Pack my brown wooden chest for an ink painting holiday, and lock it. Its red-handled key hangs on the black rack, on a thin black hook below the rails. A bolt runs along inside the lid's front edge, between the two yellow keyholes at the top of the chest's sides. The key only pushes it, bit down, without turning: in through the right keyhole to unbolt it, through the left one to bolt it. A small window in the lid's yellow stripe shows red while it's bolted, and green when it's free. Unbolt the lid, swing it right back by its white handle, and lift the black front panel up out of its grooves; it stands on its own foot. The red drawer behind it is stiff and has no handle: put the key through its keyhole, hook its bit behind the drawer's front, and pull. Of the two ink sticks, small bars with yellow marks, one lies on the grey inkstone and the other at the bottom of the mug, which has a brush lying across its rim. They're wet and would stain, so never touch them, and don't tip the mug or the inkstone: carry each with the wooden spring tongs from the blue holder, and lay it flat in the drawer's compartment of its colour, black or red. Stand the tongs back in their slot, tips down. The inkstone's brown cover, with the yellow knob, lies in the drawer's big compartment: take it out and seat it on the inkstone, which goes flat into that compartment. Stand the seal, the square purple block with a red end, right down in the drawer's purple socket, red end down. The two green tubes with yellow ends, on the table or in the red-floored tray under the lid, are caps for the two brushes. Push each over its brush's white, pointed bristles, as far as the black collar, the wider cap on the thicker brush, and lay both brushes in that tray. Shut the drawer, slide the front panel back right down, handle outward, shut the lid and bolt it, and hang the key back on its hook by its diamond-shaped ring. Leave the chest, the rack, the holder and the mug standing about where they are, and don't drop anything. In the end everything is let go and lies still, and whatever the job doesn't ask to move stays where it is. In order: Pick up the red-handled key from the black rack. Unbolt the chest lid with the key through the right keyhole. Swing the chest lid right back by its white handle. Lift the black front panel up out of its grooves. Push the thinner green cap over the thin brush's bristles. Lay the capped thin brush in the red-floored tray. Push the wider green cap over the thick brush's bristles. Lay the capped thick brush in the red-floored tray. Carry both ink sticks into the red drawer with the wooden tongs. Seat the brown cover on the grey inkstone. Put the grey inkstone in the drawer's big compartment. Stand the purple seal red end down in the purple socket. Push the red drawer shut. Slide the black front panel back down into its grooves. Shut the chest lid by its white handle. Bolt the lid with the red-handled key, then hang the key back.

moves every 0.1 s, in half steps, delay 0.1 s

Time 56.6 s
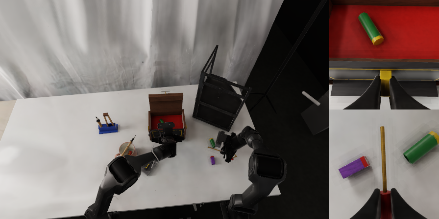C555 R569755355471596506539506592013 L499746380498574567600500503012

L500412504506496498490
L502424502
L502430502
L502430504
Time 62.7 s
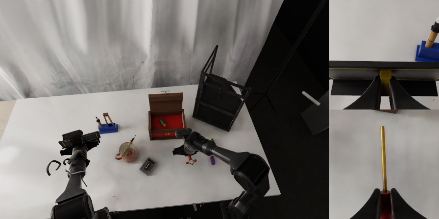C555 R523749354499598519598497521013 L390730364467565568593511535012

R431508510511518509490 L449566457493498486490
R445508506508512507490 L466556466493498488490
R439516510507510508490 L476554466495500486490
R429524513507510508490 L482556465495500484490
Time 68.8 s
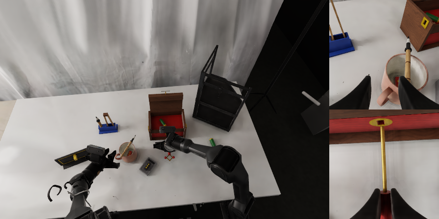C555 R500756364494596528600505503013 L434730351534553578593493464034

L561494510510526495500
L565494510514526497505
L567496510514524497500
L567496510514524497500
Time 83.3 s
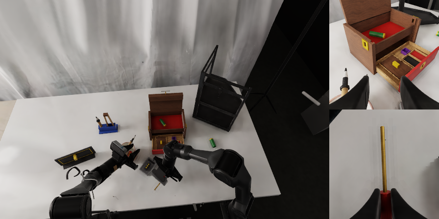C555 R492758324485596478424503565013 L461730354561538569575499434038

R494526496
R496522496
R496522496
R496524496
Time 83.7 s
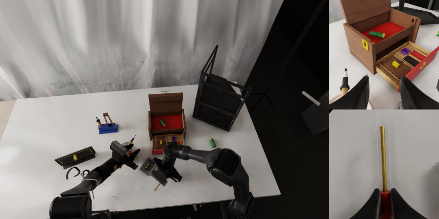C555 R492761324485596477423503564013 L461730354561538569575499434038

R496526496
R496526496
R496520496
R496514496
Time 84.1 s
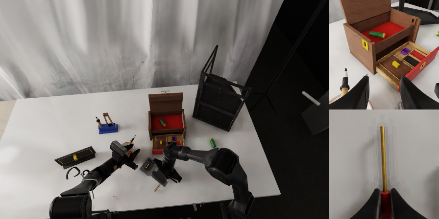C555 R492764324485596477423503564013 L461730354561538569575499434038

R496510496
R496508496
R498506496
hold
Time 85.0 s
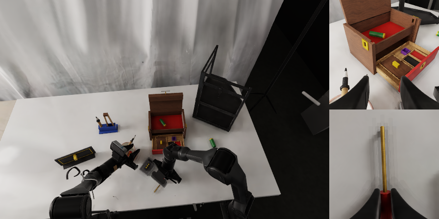C555 R492765323484596476424504564015 L461730354561538569575499434038

R500500500500500500511
hold
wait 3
R503470508 L478498523503490508500
R509442515502500500500 L457496543509480519500
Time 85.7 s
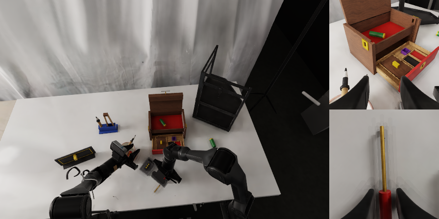C555 R492765324484596476424504565025 L461729354561538570576500435039

R509442515 L457498541507480518500
R506432526504510500500 L447502543505476522500
R504426536504520498500 L439500544504472524500
R504440530504518498500 L450500535503478520500
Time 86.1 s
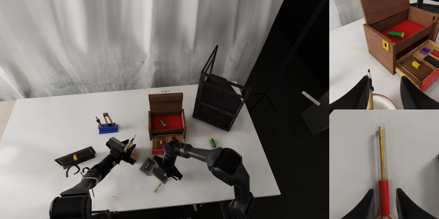C555 R492756327483596477426503568025 L453729362547541578582511445039

R502444536506526496505 L444498534501474522500
R499446544506534496505 L436496536498470526500
R498448556508544497500 L421494537496464530500
R498454560508548497500 L416492533492464530500
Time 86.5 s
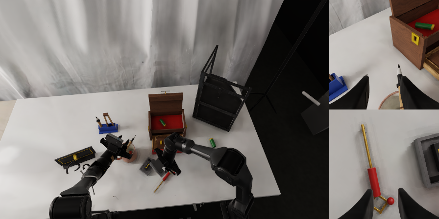C555 R492749334481597483439503579030 L443730368528547584588522458039

R500466560508550497500 L418494521486464527500
R502472560508550497500 L423498511480466525500
R502478562508550499500 L434502496473468520496
R500480564508550501500 L445504482467472516500
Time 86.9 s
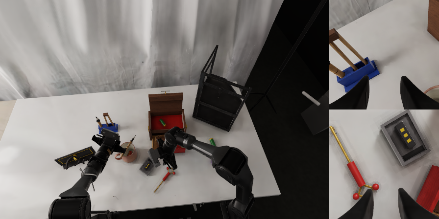C555 R492745343480598491463501593030 L431730372505558582590532471038

R500484564508552503500 L470506468461480508500
R500486566510552503500 L487508457458486501500
R500488568510552505500 L515506449456498495500
R500486568510550505500 L536504444455506487500
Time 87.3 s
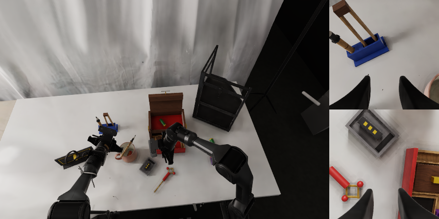C555 R492743352478598500490498600030 L427732367496574567592528473036

R502486568510550507500 L556496441459514481500
R502484568510550507500 L566490440463520480500
R502482568509550509500 L574480441467526476495
R504482568509550509500 L578474443471528476495
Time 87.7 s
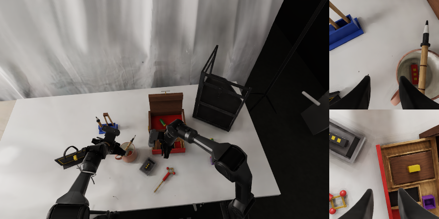C555 R492742360477597508514495599030 L435732359508586551592513463034

R503484550508536507500 L555478457481522483500
R503484550507536508505 L532486474491512491500
R502482556507538510505 L511492487496506496500
R506478565509546513500 L503492490
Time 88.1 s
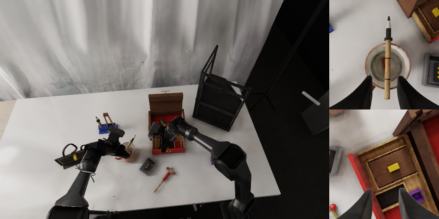C555 R493741368476596516538494592034 L444730354521589541588501453031

R508476569509548513500 L503492492
R508474569509550515500 L501494492
R508474569509548517500 L500494496
R510474565509546517500 L500496498
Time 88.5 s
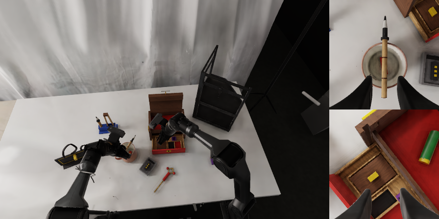C555 R495739378476594525562495578034 L444729353522589540588500452031

R508476559509540515500
R507478549509532513500
R504482534507520508500
R504482530508518507500
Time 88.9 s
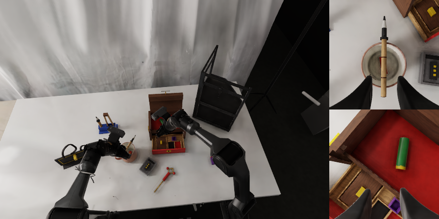C555 R496737384476592532576498565034 L444729353522589540588500452031

R502482530508516507500
R504482530507516508500
R504480530507516508500
R504480530508516507500
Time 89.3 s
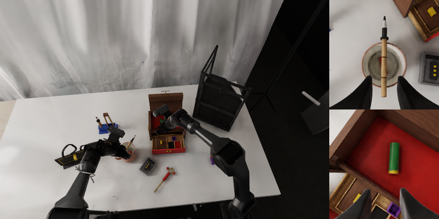C555 R497736387476591534581499559034 L444729353522589540588500452031

R502480530508516507500
R502482524508512507500
R501486518506506504500
R501488514506504502500
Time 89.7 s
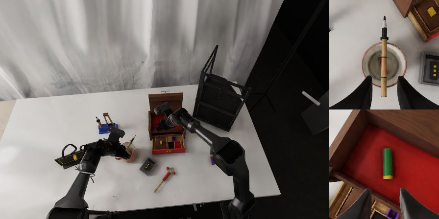C555 R498736389476590537585501553034 L444729353522589540588500452031

R499488512
R499488512
R499488512
R499490510
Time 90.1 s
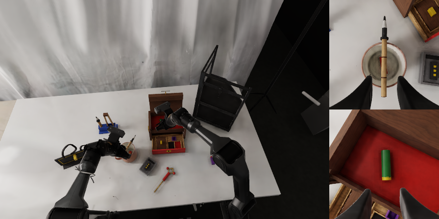C555 R498735390476589538585501553034 L444729353522589540588500452031

R500492506
R500496504
hold
hold
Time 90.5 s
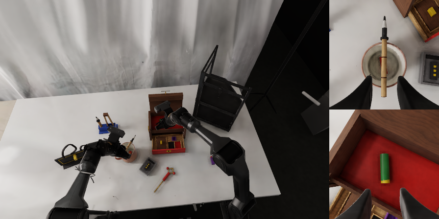C555 R497734391476589539585500552034 L444729353522589540588500452031

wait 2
R493522510 L505524510
R489540519 L509542519
R486550523 L510554525
R491538515 L509548515
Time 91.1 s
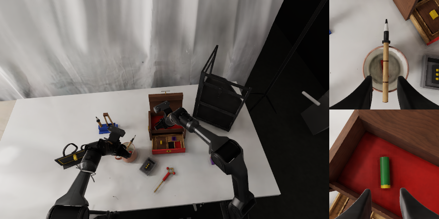C555 R496739393476589539585500552034 L445732356522588542588500453031

R493530514 L509544511
R493524514 L509542509
R493524514 L507542508
R493524512 L508538507
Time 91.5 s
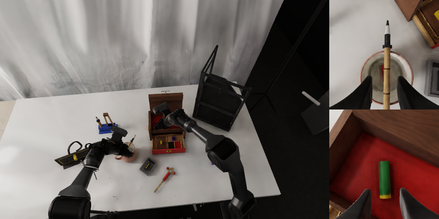C555 R495744395476589539585500552034 L446736358522588542588500453031

R493520508 L506534504
R493516508 L506534502
R495516508 L506534502
R495516508 L506534502
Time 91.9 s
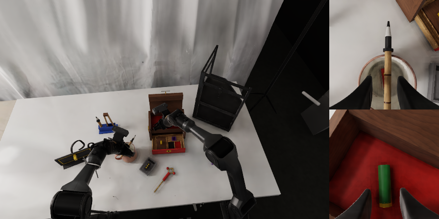C555 R494747397476589539585500552034 L447739360522588542588500453031

R498514506 L504530500
R498508504 L502524498
R498504502 L502520494
L502518494
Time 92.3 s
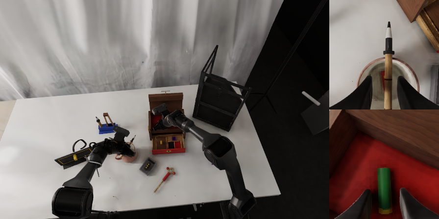C555 R494748398476589539585500552034 L447741361522588542588500453031

L500516494
L500516494
L500514494
L500508496
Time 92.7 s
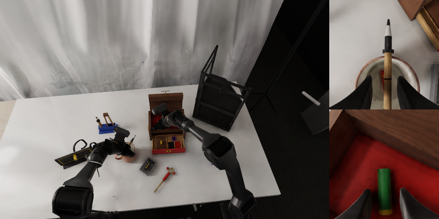C555 R494748398476589539585500552034 L447742360522589541588500453031

L500504498
hold
hold
R500500500500500500465 L500500500500498500468
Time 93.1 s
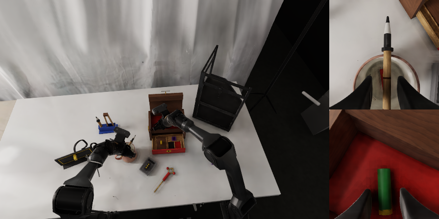C555 R494748398476589539585500552034 L447743360522589541588500453031

R500500500500500500465 L500500500500498500468
R500500500500500500480 L500500500500500500483
R500500500500500500487 L498500500500500502492
R500500500500500500487 L498500500500500502492
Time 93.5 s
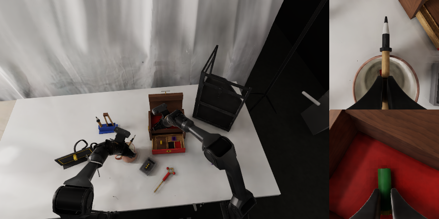C555 R494749398476589539585500552013 L448743360522589541588500452008

R500500500500500500487 L498500500500500500492
hold
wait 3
R500476498 L500478500
R500452498 L498456500500498500492
